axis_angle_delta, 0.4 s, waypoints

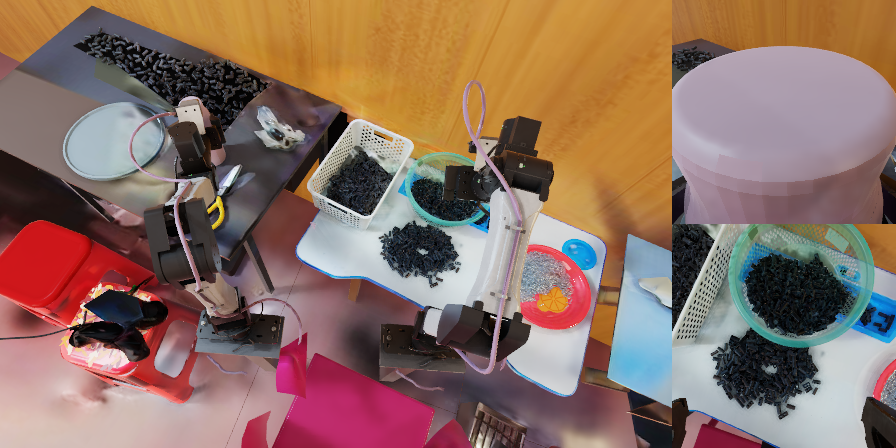R 274 -273 217, 47 2 -88, -1 -100 -3, 90. L 468 383 150, 94 30 -19, 30 -95 0, 71. Camera -181 -6 891, 46 2 -89, 7 -100 2

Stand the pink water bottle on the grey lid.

left position: 0.2 0.1 3.9; rotation: 0.33 -0.94 0.00 2.4; gripper: 3.1
